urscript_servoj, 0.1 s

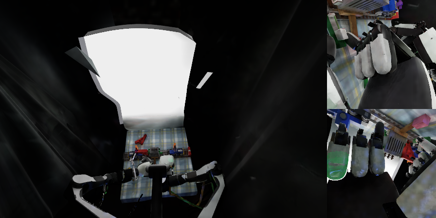R joints -25 -87 43 -86 -90 40, 367 -29 53, 17 53 -83, -97 25 -4, 90, tips 48 137 67, 57 20 76, 27 85 -6, 44 78 -15, 57 75 -29. L joints 51 -65 63 40 -46 98, 422 92 28, 34 -16 -93, 1 -98 18, 14, tips 38 -92 70, 42 -55 76, 19 -77 4, 34 -75 -9, 48 -74 -22. Camera -47 -45 1183, 64 0 -77, -3 -100 -3
servoj([-0.4367, -1.5209, 0.7522, -1.5060, -1.5774, 0.6964]) # right
rq_move(14) # right
set_thumb([0.048, 0.137, 0.067]) # right
set_index([0.057, 0.020, 0.076]) # right
set_middle([0.027, 0.085, -0.006]) # right
set_ring([0.044, 0.078, -0.015]) # right
set_little([0.057, 0.075, -0.029]) # right
servoj([0.8952, -1.1405, 1.0943, 0.7041, -0.7991, 1.7076]) # left
rq_move(217) # left
set_thumb([0.038, -0.092, 0.070]) # left
set_index([0.042, -0.055, 0.076]) # left
set_middle([0.019, -0.077, 0.004]) # left
set_ring([0.034, -0.075, -0.009]) # left
set_little([0.048, -0.074, -0.022]) # left

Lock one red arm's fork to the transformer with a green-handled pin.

rq_move(0) # right
set_thumb([0.048, 0.136, 0.067]) # right
servoj([0.8859, -1.1463, 1.1092, 0.7139, -0.8020, 1.7060]) # left
rq_move(255) # left
